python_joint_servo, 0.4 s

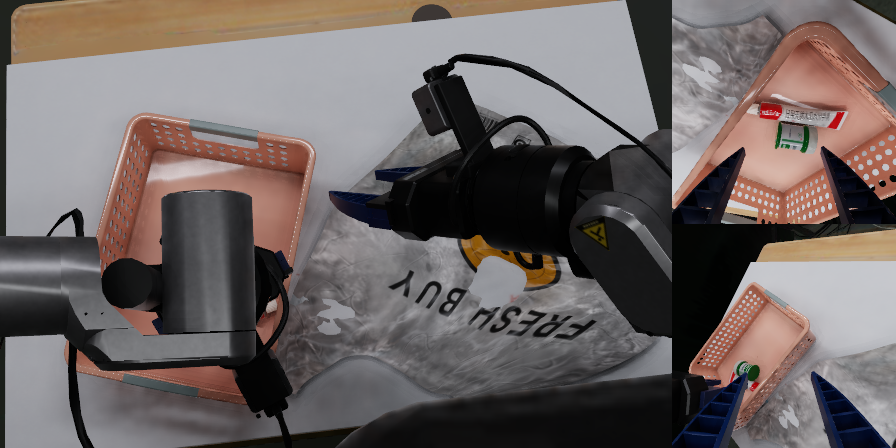R joints -16 -28 19 -112 127 -64 101, 387 -25 167, 38 66 -65, 43 -75 -50, 62. L joints -71 48 -91 -114 -127 -72 -25, 312 127 86, 16 7 -98, -40 92 0, 76. Camera 127 33 920, 29 -3 -96, -11 -99 0
right.servo_j([-0.278, -0.490, 0.329, -1.962, 2.217, -1.112, 1.757])
right.gripper.move(0.062)
left.servo_j([-1.248, 0.832, -1.593, -1.985, -2.224, -1.260, -0.441])
left.gripper.move(0.076)

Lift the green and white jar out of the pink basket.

right.gripper.move(0.063)
left.servo_j([-1.219, 0.875, -1.649, -1.903, -2.258, -1.117, -0.236])
left.gripper.move(0.077)
